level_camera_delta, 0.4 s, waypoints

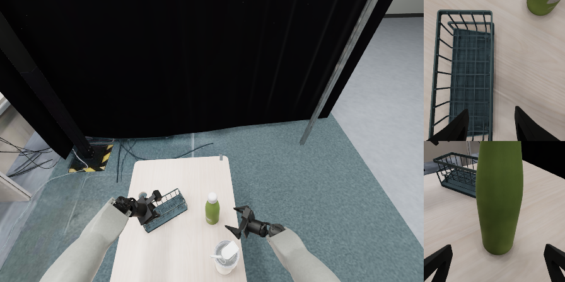R 91 954 369, -84 31 45, 47 1 88, 89. L -256 925 386, 42 86 29, 56 0 -83, 45. Base. Camera 1096, 0 75 66, 100 0 0

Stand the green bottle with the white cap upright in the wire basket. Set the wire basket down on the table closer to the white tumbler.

R501500500500501500499 L496506506499501501499 B500500500
